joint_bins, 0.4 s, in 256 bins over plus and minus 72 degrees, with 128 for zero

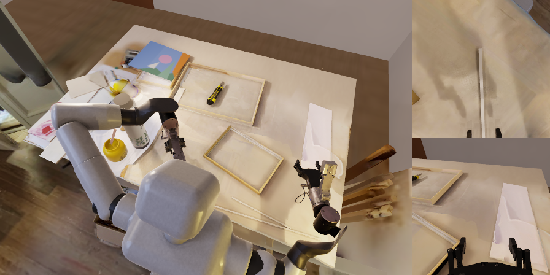R joints -8 18 31 -125 11 49 40, 463 -325 109, 91 28 -29, 29 -96 -2, 71. L joints -128 50 134 -112 -17 0 -69, 358 225 36, 0 0 -100, -65 76 0, 40. Camera -94 -120 985, 50 21 -84, 38 -92 -1

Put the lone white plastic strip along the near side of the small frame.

128 128 128 128 128 128 128 255 134 128 127 129 131 130 130 65
